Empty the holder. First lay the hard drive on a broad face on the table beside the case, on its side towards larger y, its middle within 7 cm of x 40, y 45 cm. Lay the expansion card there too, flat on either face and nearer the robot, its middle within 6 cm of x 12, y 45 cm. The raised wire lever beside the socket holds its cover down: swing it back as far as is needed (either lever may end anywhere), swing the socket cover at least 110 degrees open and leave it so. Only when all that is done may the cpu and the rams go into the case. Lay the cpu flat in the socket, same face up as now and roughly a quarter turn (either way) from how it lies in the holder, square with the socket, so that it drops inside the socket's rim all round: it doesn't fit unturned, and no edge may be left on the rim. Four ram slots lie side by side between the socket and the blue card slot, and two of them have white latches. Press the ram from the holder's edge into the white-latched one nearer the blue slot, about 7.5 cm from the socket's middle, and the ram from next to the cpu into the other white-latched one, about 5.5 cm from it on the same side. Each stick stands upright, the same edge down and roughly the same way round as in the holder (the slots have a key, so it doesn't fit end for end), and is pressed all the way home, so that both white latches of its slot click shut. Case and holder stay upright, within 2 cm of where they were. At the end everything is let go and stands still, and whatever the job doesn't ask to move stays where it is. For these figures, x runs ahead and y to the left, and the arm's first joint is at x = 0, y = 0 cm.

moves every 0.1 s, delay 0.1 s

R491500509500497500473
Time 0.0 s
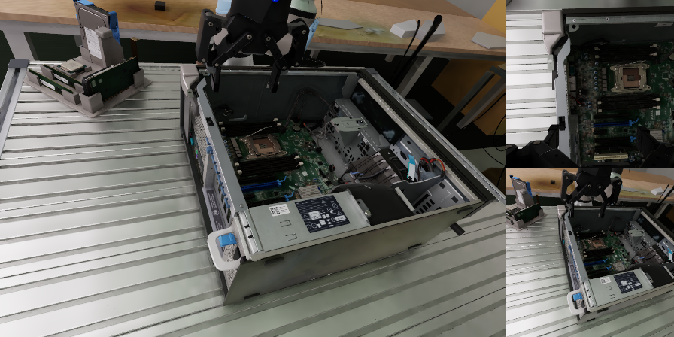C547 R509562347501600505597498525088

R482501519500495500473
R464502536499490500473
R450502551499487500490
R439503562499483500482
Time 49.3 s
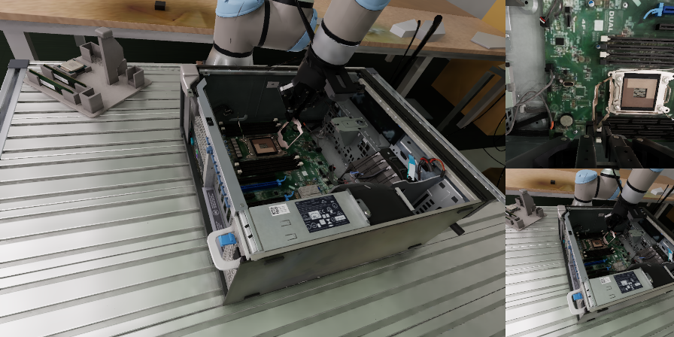C547 R543595384494598521406501467013

hold
R503490501
R505480502
R505462502
R505447501
R496429500499501500537
R487416500499502500537
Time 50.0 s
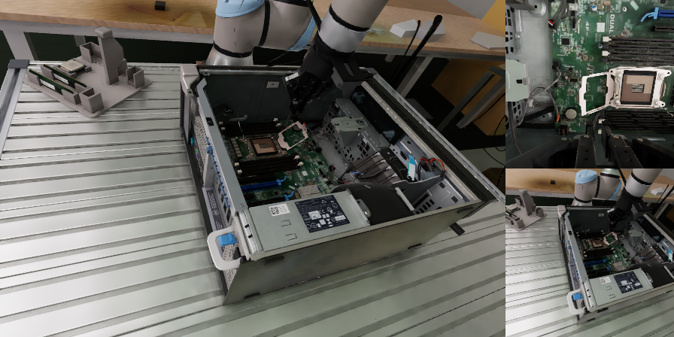C547 R544585385494598521406501467013

R461427500498506500537
R437441499497509500537
R416462500496512500527
R403478500496514500511
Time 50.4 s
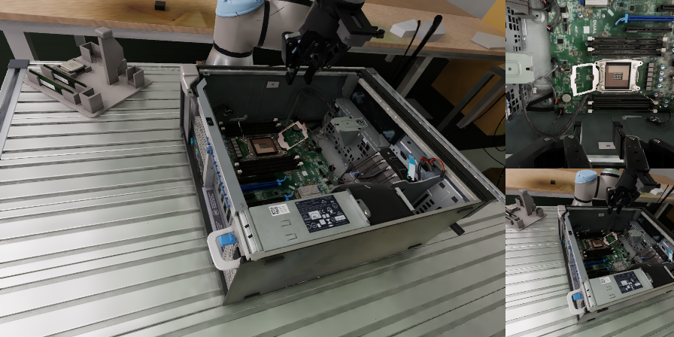C547 R534569384495598520404501472050

R395488501496515501500
R392495504496516501500
R391498509496517501500
R390499513496517501500
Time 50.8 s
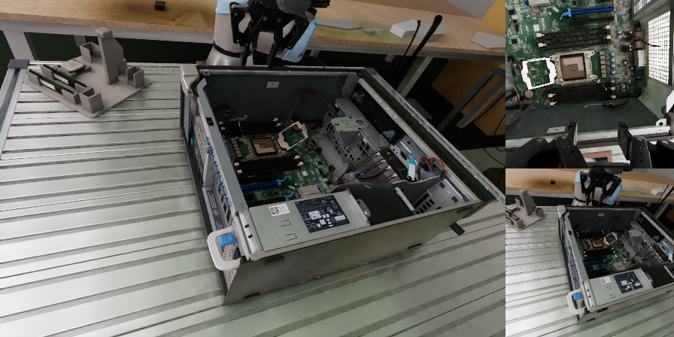C547 R509566383497599516401500484050

R391500520496517501500
R391500525496517501500
R393500532496517501500
R395500537495517501500
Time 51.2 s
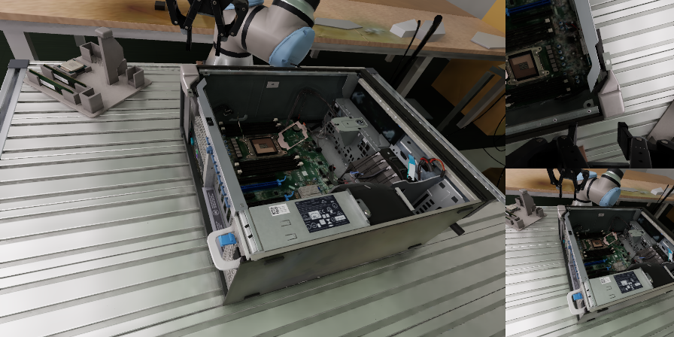C547 R482566387498599513400499499050

R397500543495517500500
R399500547495517500500
R400500550495517500500
R400500552496517501500
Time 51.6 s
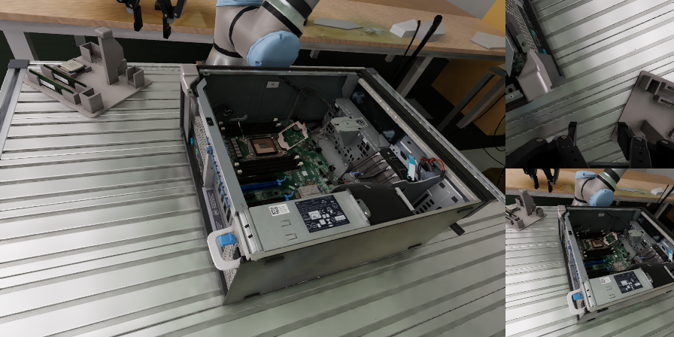C547 R457566396500600509401499513050

R400499553496516501500
R400500553496516501500
R401505553495516501500
R401509553495516501500
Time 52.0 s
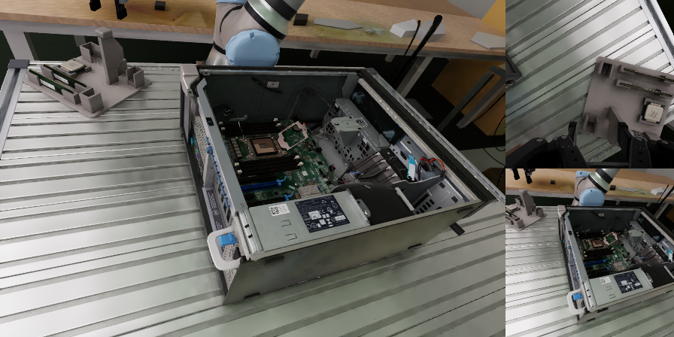C547 R433566407500600506404499526050

R408527550496516501500
R414543547496515501500
R432562537497512500500
R448577529498509500500
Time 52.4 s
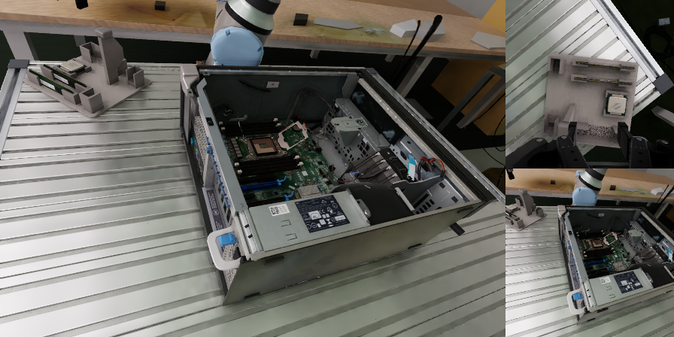C547 R411573418500600502408499539050

R467576519498505500500
R481572511499503500500
R491552506
R496534503
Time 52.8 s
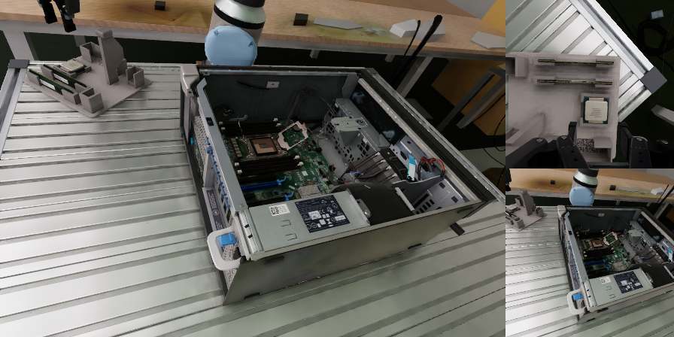C547 R403590422500600501410500543050

R499519502
R500509501
R500505501
R500502501
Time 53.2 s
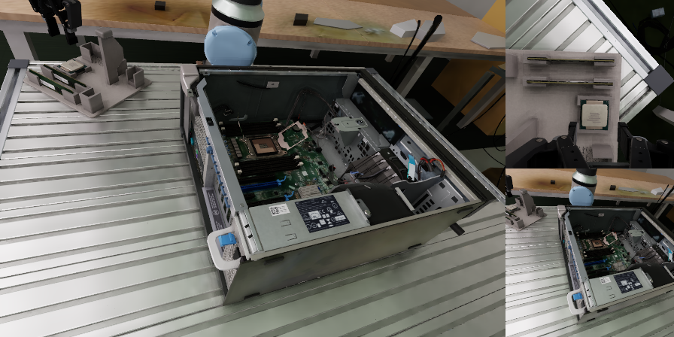C547 R403595422500600501410500543050

hold
hold
hold
hold
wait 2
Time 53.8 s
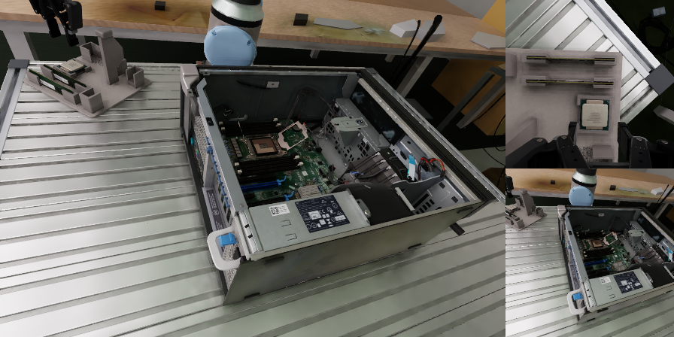C547 R403596423501600501410500543050

R499512500
R499527500
R499542500
R501553500
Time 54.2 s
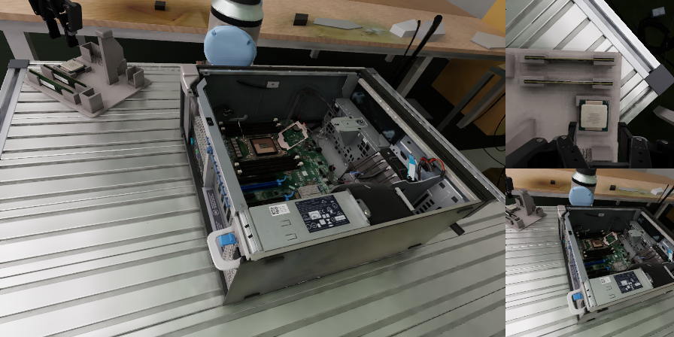C547 R402599423500600501410500543050

R501548500
R502540500
R502529500
R502520500
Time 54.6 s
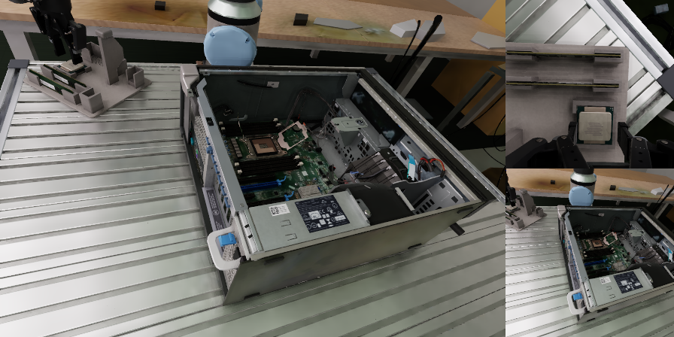C547 R402609423500600501410500543050

R502513500
R502508500
R501505500500500500485
R501504500500500500485
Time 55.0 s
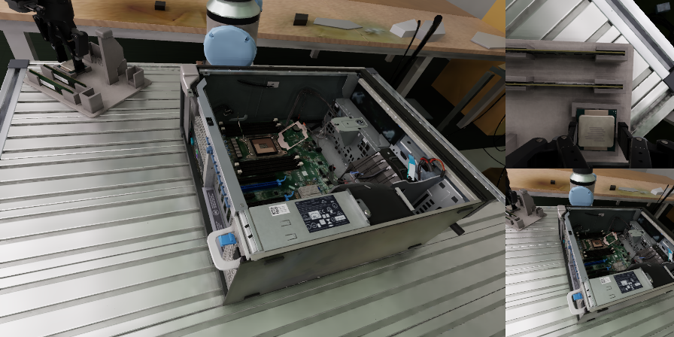C547 R402612423500600501410500543050

R501503500500500500485
hold
R501501500500500500494
R501500500500500499495
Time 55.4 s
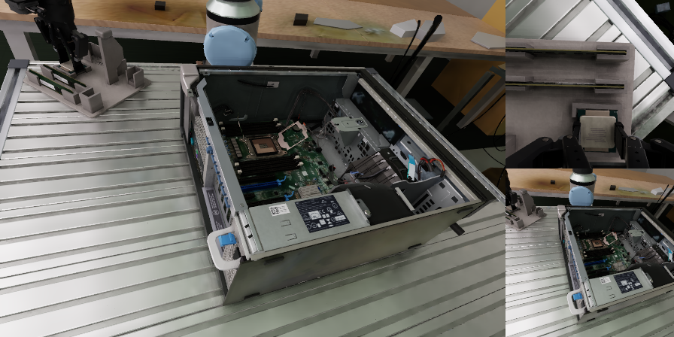C547 R402612423499600501410499543041

R501500500500500499495
hold
hold
hold
hold
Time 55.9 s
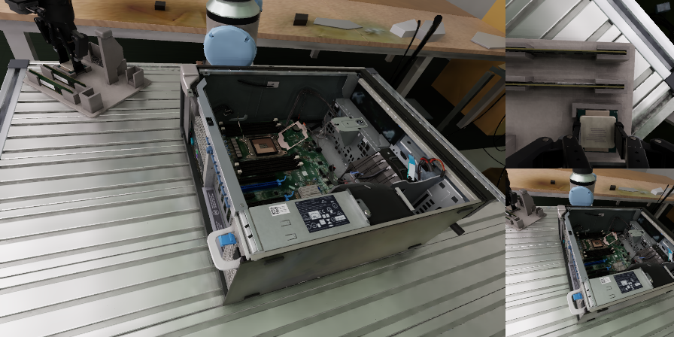C547 R402612423500600501410500543041

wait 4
R501491500
R501482500
R501461500
R499442500
R499422500
R500408499
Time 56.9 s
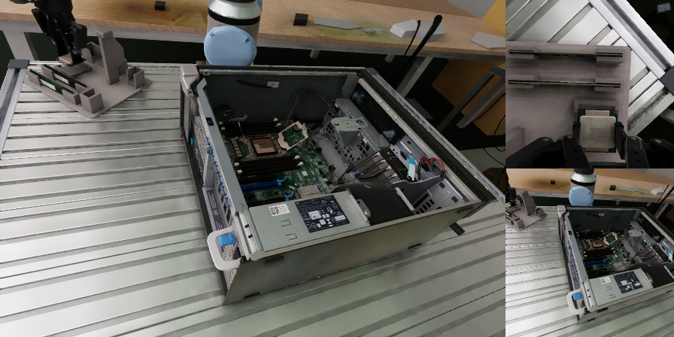C547 R403603423501600501410500543041

R510401496500502501490
R520397492500504501490
R540408483500507500490
R558419475500510500490
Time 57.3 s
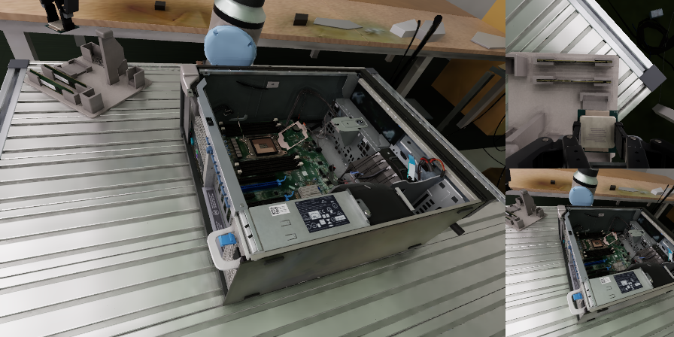C547 R405580422501600501411500545041

R575441468500513500490
R587460463500515500490
R594476460500517500490
R599488459500517500490
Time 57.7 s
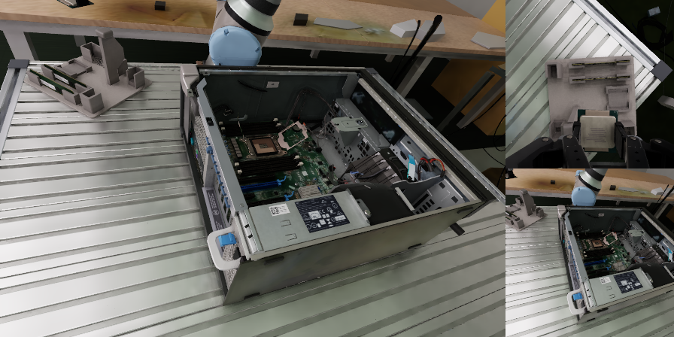C547 R424567414501600500416500554041

R600494458501518500490
R601497458501518500490
R602499459501518500490
R602499459500518500490
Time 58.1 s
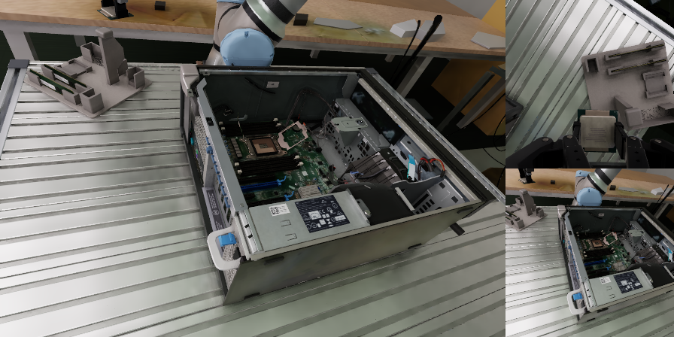C547 R448565404501600501425500566041

R602499459500518500490
R602499459500518500490
R602499460500518500490
R602499460500518500490
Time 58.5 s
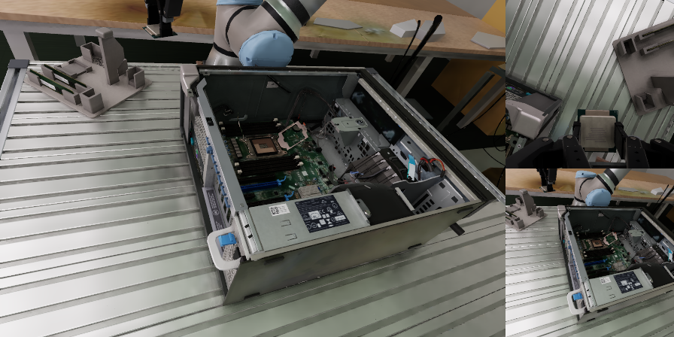C547 R472565394501600501436500577041

R602499460500518500490
R602499460500518500490
R602502460500518500490
R601504459500518500490
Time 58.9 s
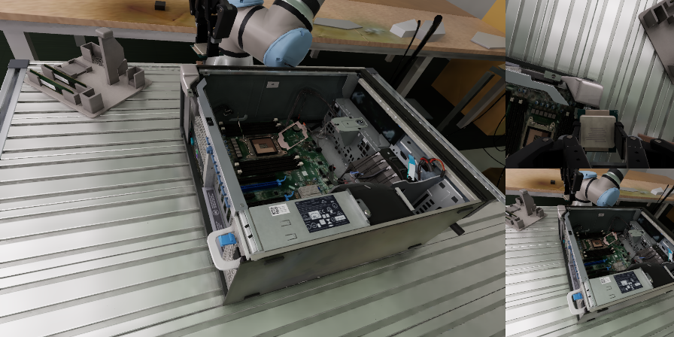C547 R497566384501600501449500586041

R597519461500517500490
R592533463500516500490
R575556470500513500490
R560574477500511500490
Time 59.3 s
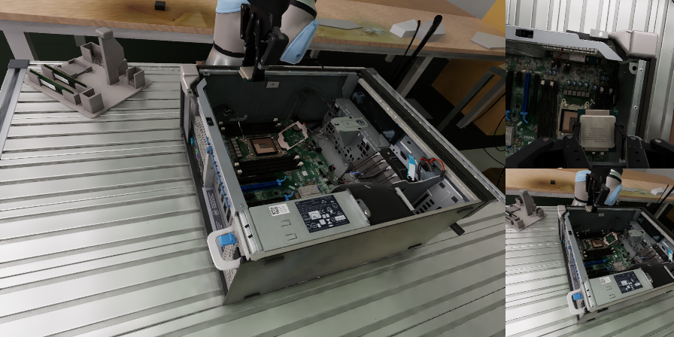C547 R519571375502600501461500592041

R541588487500507500490
R525596493500505500490
R514587498
R507576500
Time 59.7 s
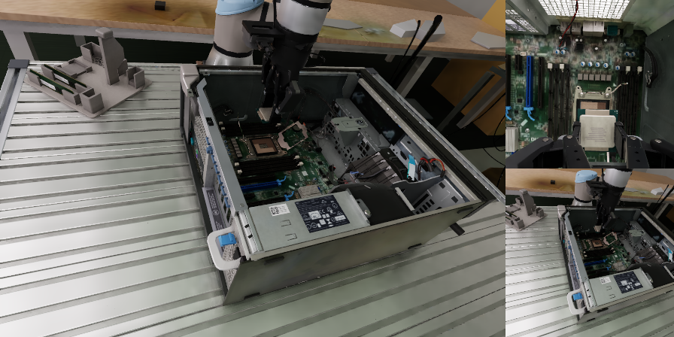C547 R529593371502600501467500594041

R504553501
R502533501
R501517501
R501508501
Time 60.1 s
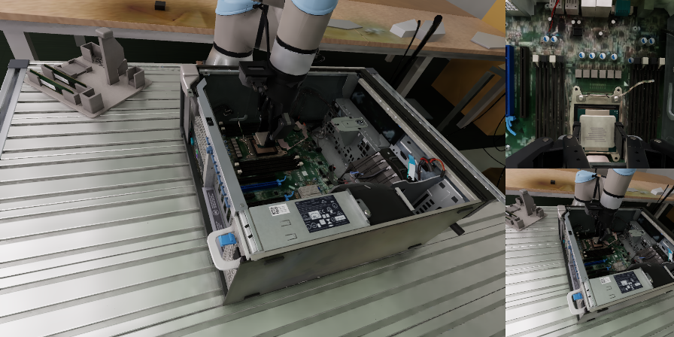C547 R529605372502600501467500595041

R501503500
hold
hold
hold
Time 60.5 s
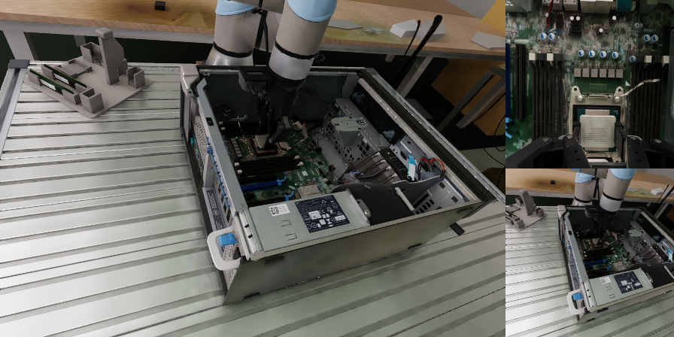C547 R529606372502600501467500595041

hold
hold
hold
hold
hold
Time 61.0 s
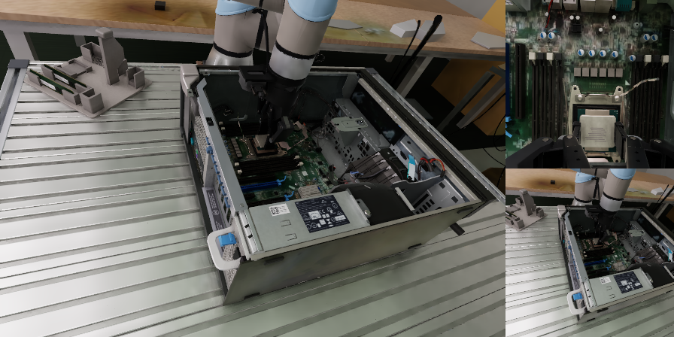C547 R530606372502600501467500595041

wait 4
R500502501
R500503501
R501504501
R501505502
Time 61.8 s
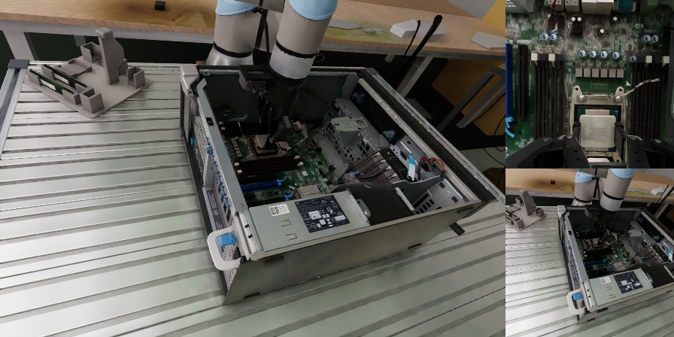C547 R530606371502600500467500595041

R501506502
R501506502
R501506502
R501505502
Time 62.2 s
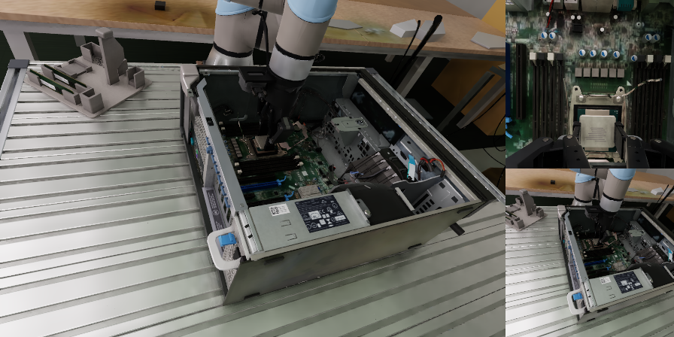C547 R530607372502600500467500595041

R501505501
R501505501
R501505501
R501505501
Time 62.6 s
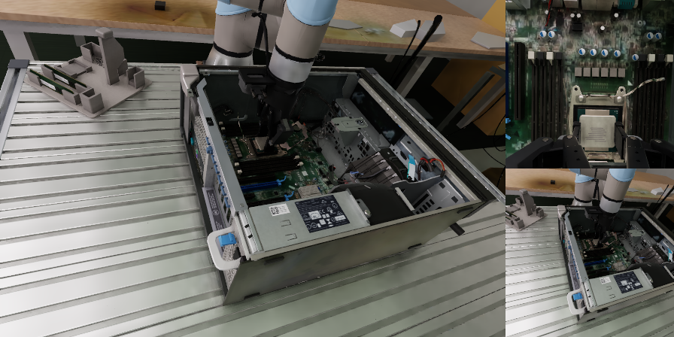C547 R530608372502600500467500595041

R501505502
R500505502
R500504502501500500514
R500503502501500500509
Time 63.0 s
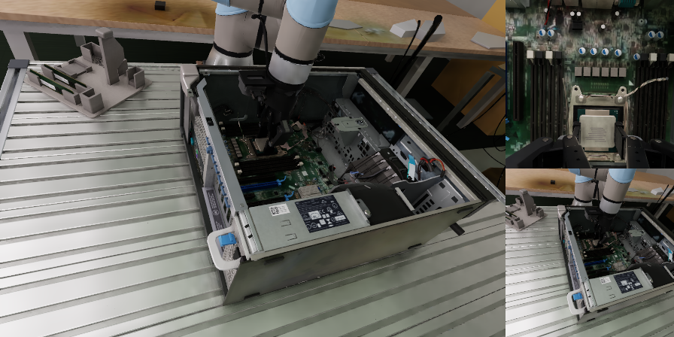C547 R530609372502600500467500595041

R500502501500500500509
R500502501500500500509
R500500500500500500506
hold
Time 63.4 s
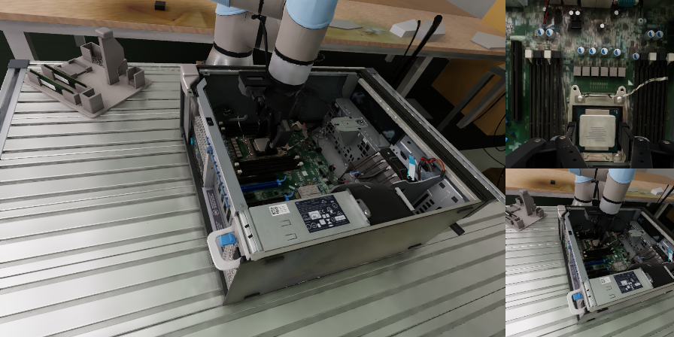C547 R530609372501600500467500595050

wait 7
R500489501
R500477501
R500454500
R500435500
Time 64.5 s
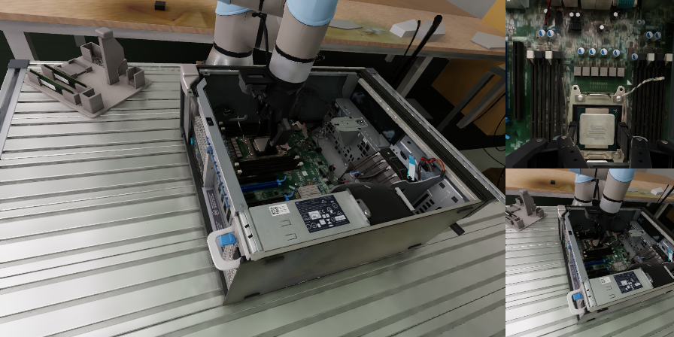C547 R530606372502600501467500595050

R499417500
R498403501
R483401505500503500466
R467402509500506500466
